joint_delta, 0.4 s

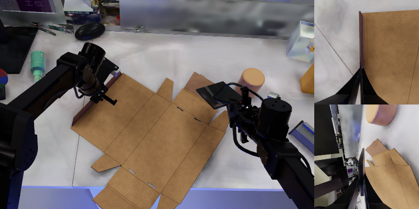R joints 3 84 51 5 -16 78, 434 -226 166, 81 32 -49, -43 -22 -87, 9. L joints -16 130 109 -48 0 16, 502 160 34, 29 -9 -95, -52 -85 -8, 2. Camera -4 -1 857, 51 -3 -86, 6 -100 7

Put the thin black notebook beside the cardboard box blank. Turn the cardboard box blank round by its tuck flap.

R583491550367540502491 L482539578508436587498
